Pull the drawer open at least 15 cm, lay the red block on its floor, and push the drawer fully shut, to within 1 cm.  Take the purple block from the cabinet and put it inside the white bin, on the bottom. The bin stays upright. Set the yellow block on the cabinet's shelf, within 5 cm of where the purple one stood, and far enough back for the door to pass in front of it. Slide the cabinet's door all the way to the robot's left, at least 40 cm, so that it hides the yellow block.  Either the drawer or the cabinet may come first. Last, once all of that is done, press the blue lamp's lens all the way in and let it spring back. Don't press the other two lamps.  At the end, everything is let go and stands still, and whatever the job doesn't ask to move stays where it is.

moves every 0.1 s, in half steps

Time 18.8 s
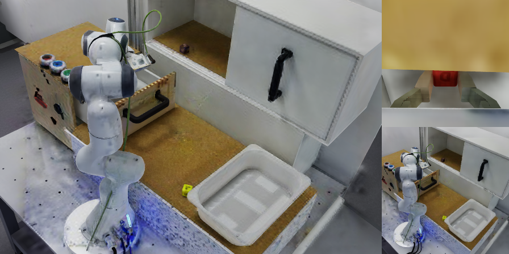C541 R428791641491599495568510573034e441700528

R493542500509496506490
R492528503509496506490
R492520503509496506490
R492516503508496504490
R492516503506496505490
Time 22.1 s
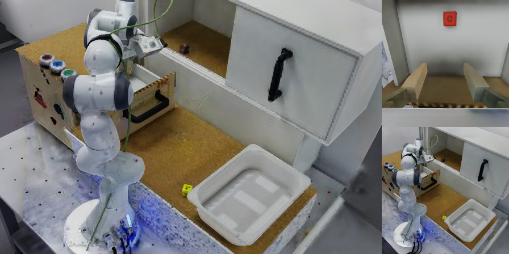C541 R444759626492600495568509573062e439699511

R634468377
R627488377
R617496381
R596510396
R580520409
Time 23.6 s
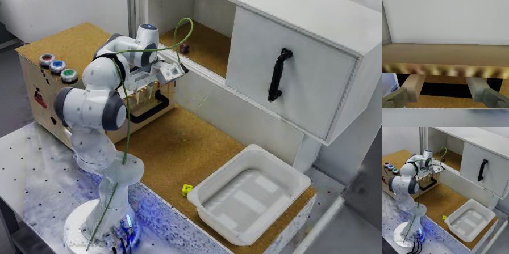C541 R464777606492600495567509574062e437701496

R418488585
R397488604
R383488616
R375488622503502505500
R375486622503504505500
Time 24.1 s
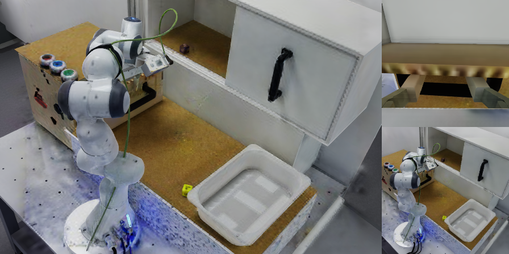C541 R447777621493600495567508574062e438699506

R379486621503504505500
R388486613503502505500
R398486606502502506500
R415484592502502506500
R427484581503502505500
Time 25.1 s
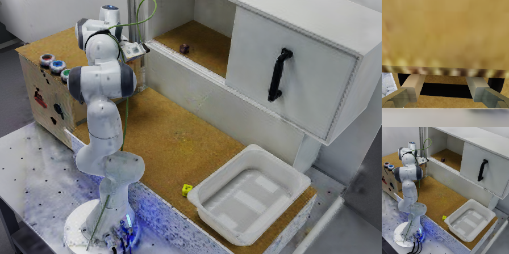C541 R422777643491599495567510574062e440700528

R486484529
R489484527
R491484523
R491484523
R491484523
R491484523
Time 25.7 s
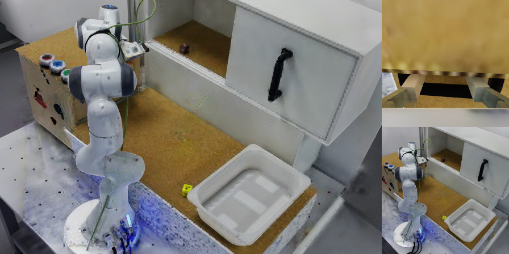C541 R421777644491599495567510574062e440700529

R491484523
R491484523
R491484523
R491484523
R490486521
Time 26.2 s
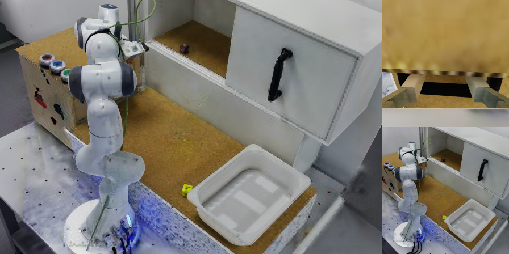C541 R422776644492600495567509574062e440700529

R489486520
R489488520
R489488520
R499478513507510503500
R511468505508518502500
R531450496513534501500
R550432485517544500500
R575418482523558499500
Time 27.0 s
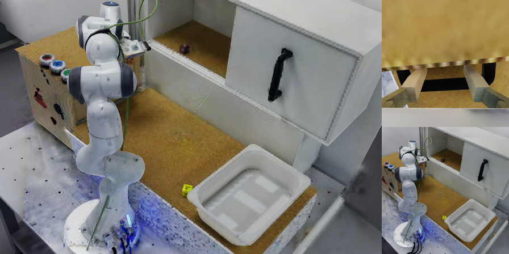C541 R425771646493600500578506563062e440700527

R596412478524566500500
R614418493525572497500
R625430509523574499500
R628440531522574497500
R629446547521574495500
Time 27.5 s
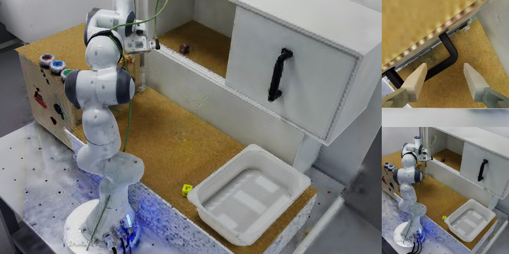C541 R442757649497599516596499526062e440699519

R630444559521576495500
R628440567521576495500
R627442573519574496500
R625444577519572496500
R617454575518566498500
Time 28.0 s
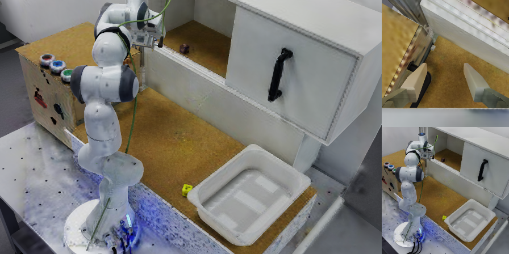C541 R466745663512595530596496472062e443699526

R607464572518560498500
R595478564515552497500
R584486556512546497500
R570494546511538498500
R560496539509532499500
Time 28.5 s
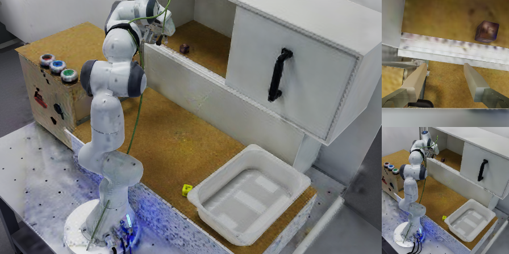C541 R480742675523592532582500443062e448702537

R549496525506522498500
R539494515503516498500
R529492504502510496500
R525492497501506497500
R519492492
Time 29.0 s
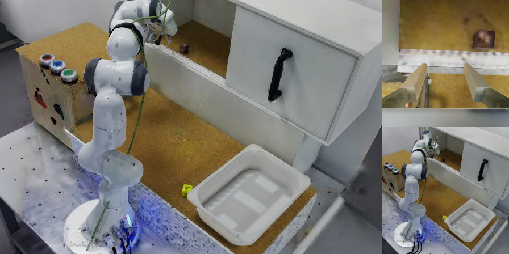C541 R484743679525591533577502436062e450703541

R518492490
R517494489
R517494489
R517496489
R510496490
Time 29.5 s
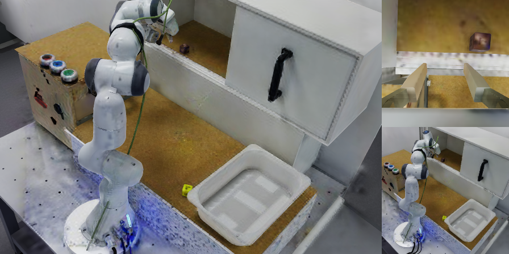C541 R486742679526591533576501435062e450703541

R503498491
R500498493
R498498494
R498498494
R499498496
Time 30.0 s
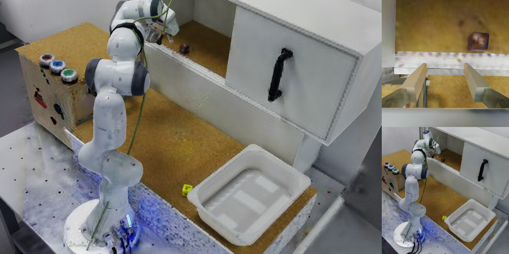C541 R486742678527591532576501435062e450703541

R499498496
hold
hold
hold
hold
hold
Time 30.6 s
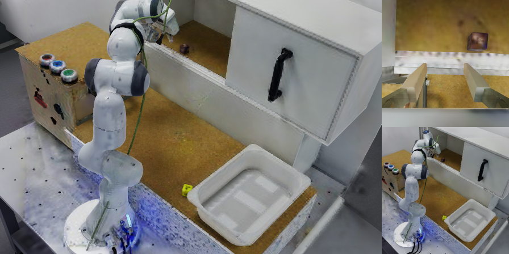C541 R486741678527591532576500435062e450703540

hold
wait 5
R521504495500498500506
R540506492500498500506
R567508488
R585510486
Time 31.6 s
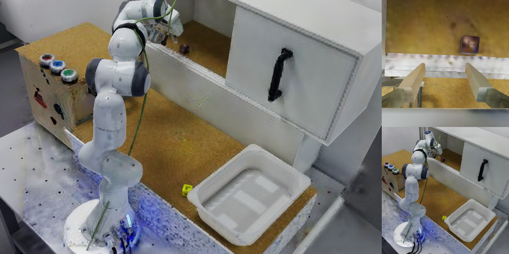C541 R492742676528591531577498436068e451703540

R584514491504496502500
R572518499505496504500
R551528511505496504500
R534536521505498504500
R520544532506498505500
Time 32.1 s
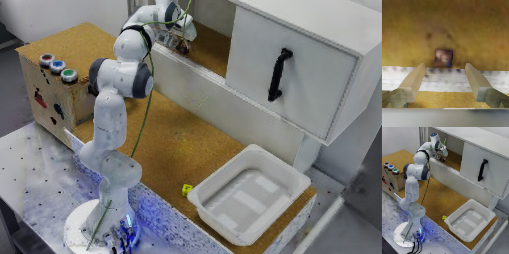C541 R506746674529591531577497437068e454703540

R514550539505498507500
R514548541505498507500
R515544540505498507500
R511530534505500504500
R506516527505500504500
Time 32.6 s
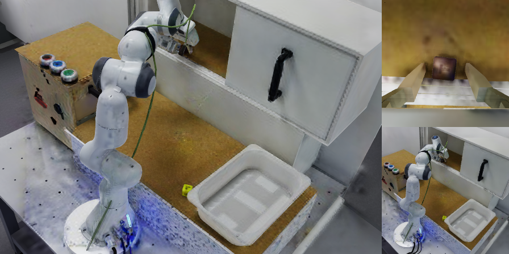C541 R508754677528591531578498437068e456705543

R503506522
R501500519
R501500519505500504485
R501502519505500504485
R500504517504500502478
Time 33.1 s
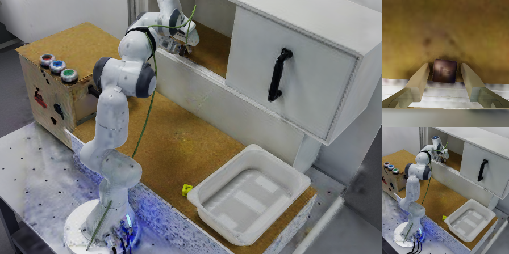C541 R509754678528591532578499437049e456705543

R499506516502500503484
R496506512502500503483
R497504509501500502489
R496504508501500502466
R496504508501500502466
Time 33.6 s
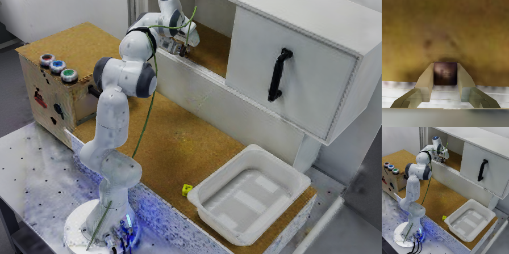C541 R509755679527591533578499437034e457705544

R495504506501500502467
R495504506
R496504505
R496504505
R495504503
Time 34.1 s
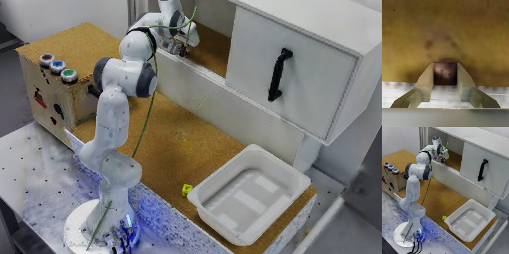C541 R509755679527590533578500437034e457705544

R497504502
R497504502
R498504501
R498504501
R493486493
R487468485
R480452456498504501490
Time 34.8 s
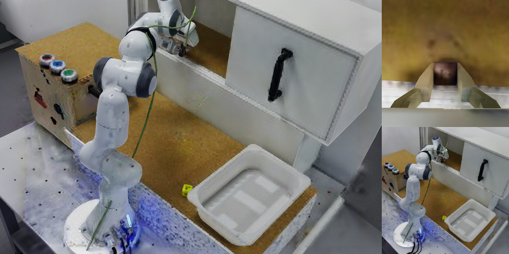C541 R508755680526590533578501437034e456705544

R475436425497508499490
R474440373496514501490
R472450332496520501490
R474470295496526501490
R479486274494530499490
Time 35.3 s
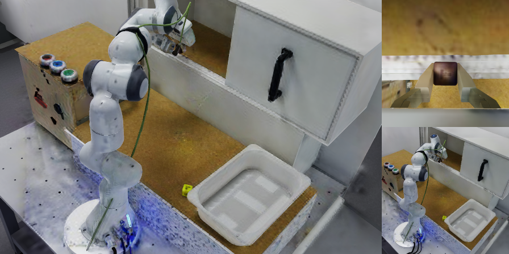C541 R504746662526592529573501431034e449701530

R494500264493532500490
R507510262494534499490
R528520272494534499490
R543528279494532499490
R559536292494532499490
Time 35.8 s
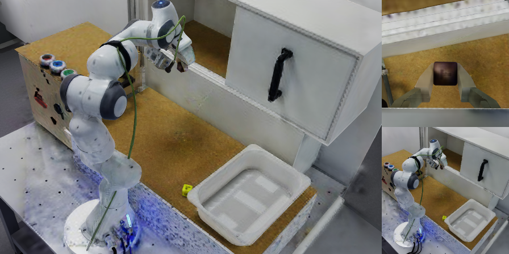C541 R508748625529594520559499419034e436700506

R570540302494532499490
R579542310494530499490
R584542311493528497490
R587540312492526496490
R587538312491524494490
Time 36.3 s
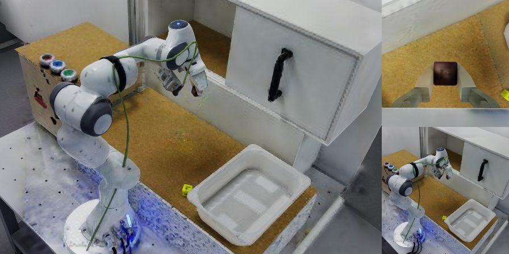C541 R525756593528595512541499409034e429702495

R585536316491524494490
R584534319490524492490
R584534321490524492490
R585534323490524492490
R585534323490524492490
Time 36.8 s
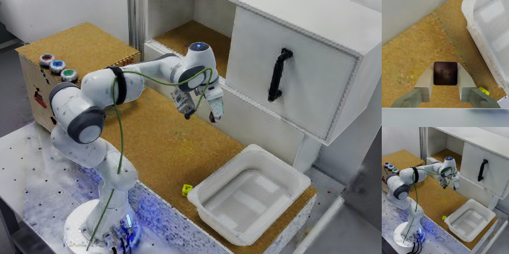C541 R541764565527596504527497404034e426704493

R584534326491524494490
R586534328489524495490
R590536330488524496490
R593538332486524497490
R596538332486524497490
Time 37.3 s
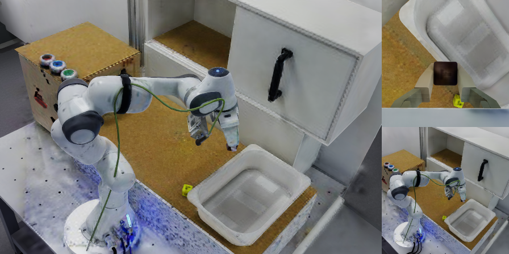C541 R558772531527596497508495400034e429703495

R598534336484522499490
R600530337484522499490
R593534352486522500490
R586542366484522501490
R569556392486516500490
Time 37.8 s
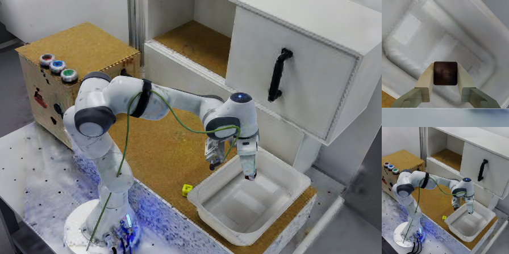C541 R574781505525596489492491401034e441700501

R557566413486512500490
R541586433490506500490
R530600445493502500490
R518602463
R507602478
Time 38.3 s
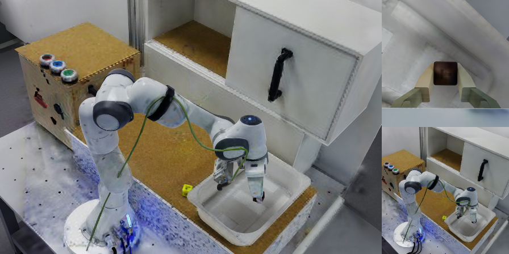C541 R582799494523596484486487402034e455700506

R499584488
R494568495
R492544496
R492528496
R492518496
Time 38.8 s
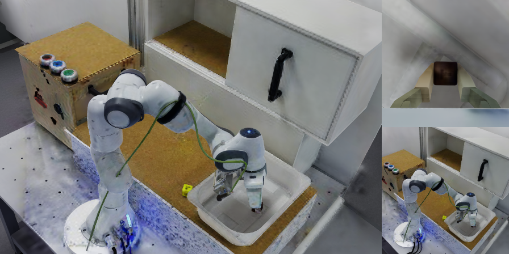C541 R582811494523596483486485402034e462701510

R491514494
R491514494
R491518494
R492518496
R492518496
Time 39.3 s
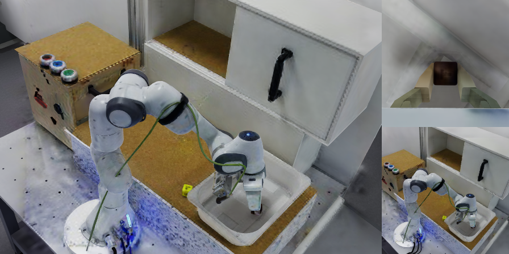C541 R582814494523596483486486402034e464701511

R492512496
R492508496
R491502497
R491504497
R491502497
R491504497
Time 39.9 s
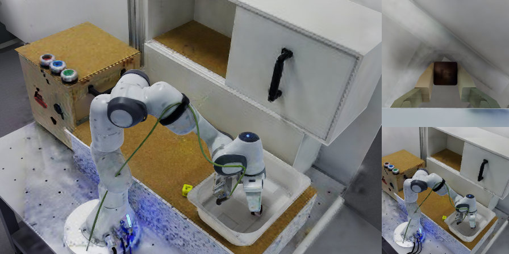C541 R582815494523596483486486402034e464701511

R491504497
R490502500
R489502502
R488502503
R488502503
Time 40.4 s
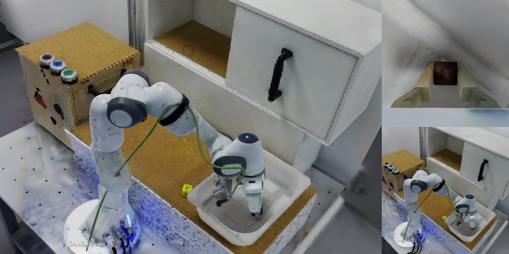C541 R583815493524596483488486402034e464701511

R492500503501500502521
R498498501501500502521
R499498503501500502513
R503494505
R505494507
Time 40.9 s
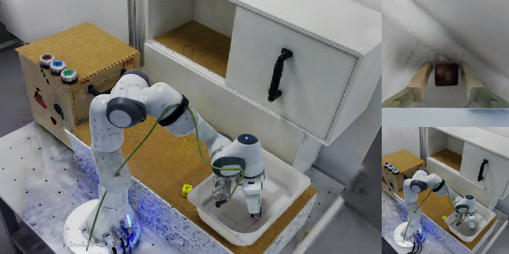C541 R582816492524596484488487402051e464701510

R505494504
R505494504
R504494502
R503476501498500501515
R501458502498500501515
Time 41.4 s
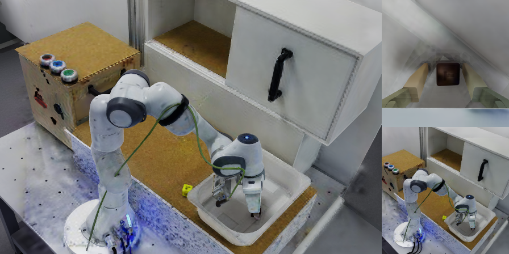C541 R582816493524596484488487402058e464701510

R499422503499500498508
R497392502
R491360504
R483340504
R465348517496500498500
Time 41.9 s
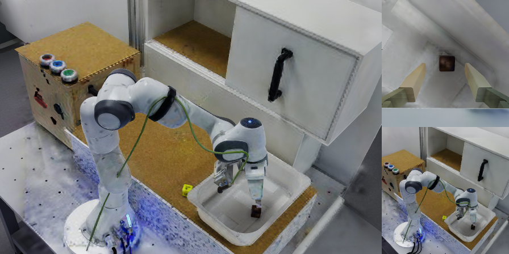C541 R581796495523596486489488401066e454700507

R450366527496502501500
R423408548492506506500
R404442565490510510500
R387474582488510511500
R372494593490510510500
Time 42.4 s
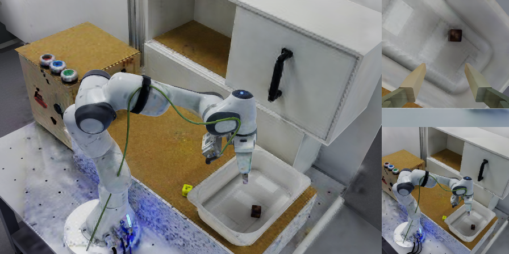C541 R567781506516597484490486402066e439700503

R367504593488510508500
R365506590488510508500
R374508579489510505500
R386510571491510504500
R404520558494510502500
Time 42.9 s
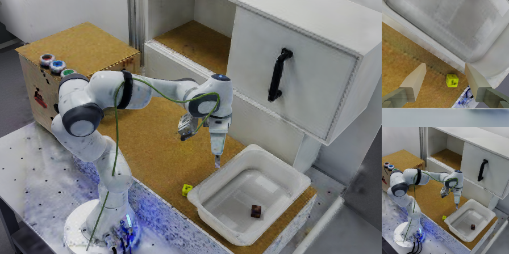C541 R541783526506597477489478403066e426702500

R419530551498510501500
R437536538499508498500
R452538528501508497500
R466532518501506494500
R479524515503506493500
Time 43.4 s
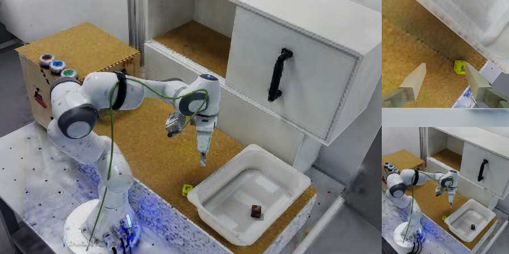C541 R530789532502597475488476404066e422703498

R490512510503506493500
R497504509504506492500
R501500509503506491500
R503498508503506491500
R503498508503506491500
R503498508502506492500
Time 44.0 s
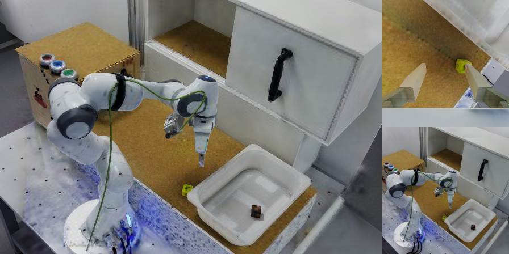C541 R529791533503597476487477404066e421704498

R502498506503504493500
hold
hold
R503500493
R503500493
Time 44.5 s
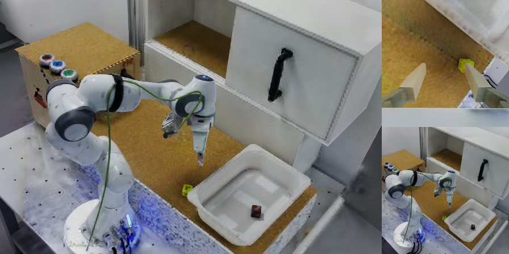C541 R529791534505597478484479404066e420704497

R504502495
R505500497
R503500498
hold
hold
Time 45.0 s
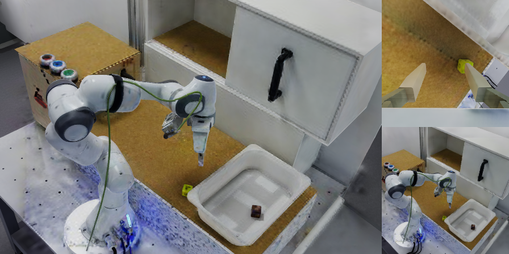C541 R529791534505597477485478404066e420705496

hold
R491510487500502500500
R478520474501504497500
R458536453504508495500
R443544437504512492500
R436548428508512490500
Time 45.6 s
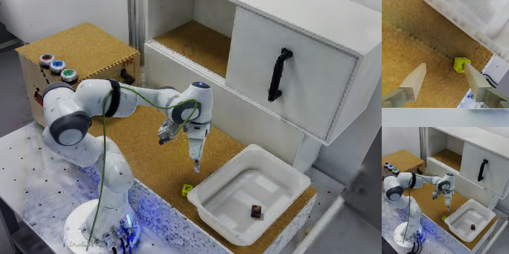C541 R524796528505597477481478404066e415707494

R436546428507512488500
R448544438507510488500
R460542452505510489500
R476544465504506492500
R488546472503506493500
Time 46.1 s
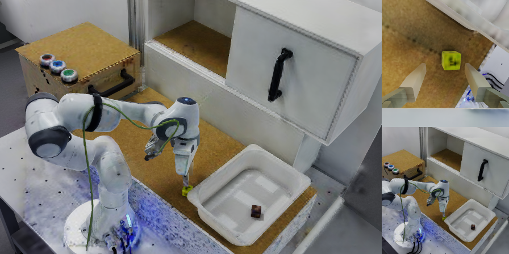C541 R516805520508598480476482404066e403714489

R497548475
R503550476
R504546478
R506544477e522482514
R505530479e522482514
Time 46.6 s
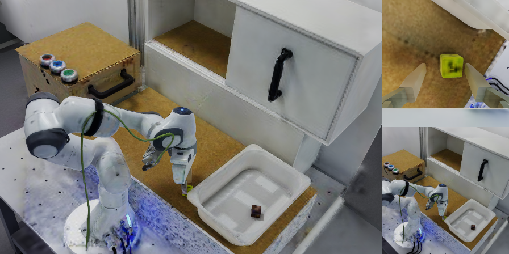C541 R516814518511598481476484404066e402715490

R506518484
R507508488
R508504490
R507502488497502502487
R507502488497502502487
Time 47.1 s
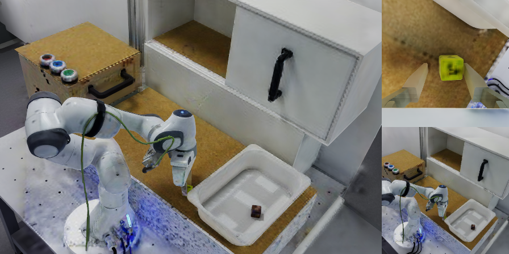C541 R516815517510598481476484404059e403714490

R507502488497502502481
R508502490497502502487
R507498493498502501484
R507496495498502501489
R503496498498500501463
